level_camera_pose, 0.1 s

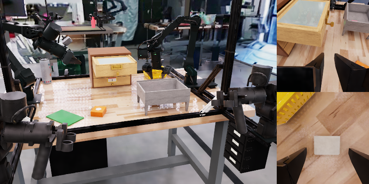R 121 470 1461, 11 97 23, 90 0 -44, 66. L -290 287 1151, 74 57 35, 43 0 -90, 17. Camera 503, 0 36 93, 100 0 0
R530617615511597523590500456066 L428572538574557535543500410017

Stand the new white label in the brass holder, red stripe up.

R530619615511597523590500456066
